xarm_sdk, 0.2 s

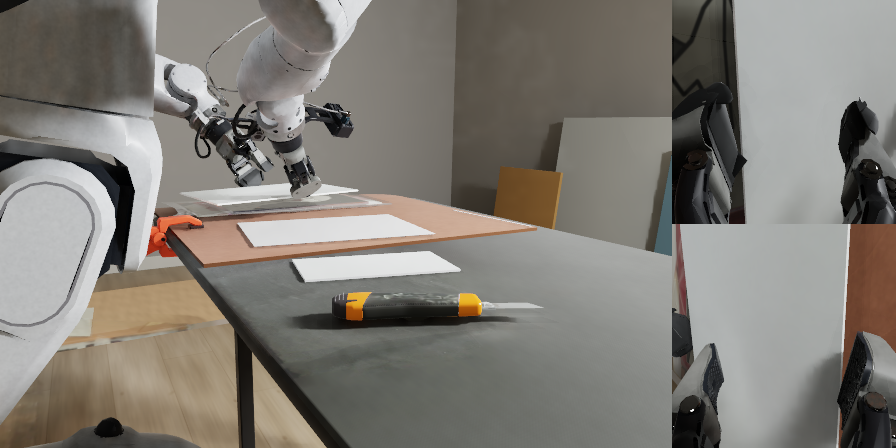R 347 250 77, 42 61 -68, 12 -77 -62, 78. L 318 404 72, 57 -40 -72, 14 -82 56, 63. Camera -36 -768 189, 41 90 -18, 91 -41 -1
right.set_servo_cartesian([347.0, 249.8, 77.3, -137.4, -23.5, -11.1])
right.set_gripper_position(550)
left.set_servo_cartesian([317.6, 403.6, 71.7, 142.5, -24.2, 26.9])
left.set_gripper_position(443)

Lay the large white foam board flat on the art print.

right.set_servo_cartesian([341.4, 228.9, 88.1, -135.6, -22.8, -13.3])
right.set_gripper_position(528)
left.set_servo_cartesian([328.3, 357.7, 77.4, 140.9, -24.8, 23.9])
left.set_gripper_position(424)
